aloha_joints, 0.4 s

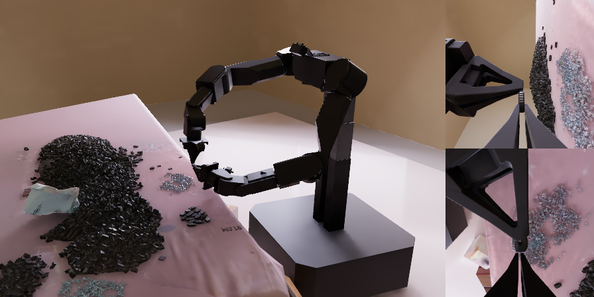R joints -79 5 99 -49 -68 41 65, 548 -2 98, 8 0 -100, 100 0 8, 2. L joints 32 -15 -39 52 -54 23 47, 547 38 85, 41 -90 12, 9 -9 -99, 6. Camera 1043 1681 791, -33 -88 -34, -94 35 0
[0.565, -0.269, -0.689, 0.915, -0.948, 0.395, 0.812, 0.06, -1.378, 0.082, 1.735, -0.850, -1.185, 0.719, 1.138, 0.02]

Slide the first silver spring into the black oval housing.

[0.565, -0.269, -0.689, 0.915, -0.948, 0.395, 0.812, 0.00, -1.377, 0.075, 1.734, -0.835, -1.189, 0.725, 1.138, 0.01]
